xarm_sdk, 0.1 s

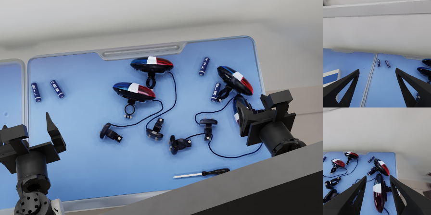R 359 -245 102, 89 4 -45, -3 -99 -14, 58. L 456 239 135, 94 -2 -33, -2 -100 -2, 89. Camera 150 37 964, 29 -9 -95, -31 -95 0
right.set_servo_cartesian([359.2, -245.4, 101.9, -162.1, -62.0, -17.6])
right.set_gripper_position(544)
left.set_servo_cartesian([455.5, 238.8, 134.9, -177.3, -70.6, -3.9])
left.set_gripper_position(844)

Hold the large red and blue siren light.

right.set_servo_cartesian([328.4, -248.0, 96.5, -158.4, -59.2, -21.5])
right.set_gripper_position(552)
left.set_servo_cartesian([455.5, 237.7, 132.8, -177.4, -70.6, -3.9])
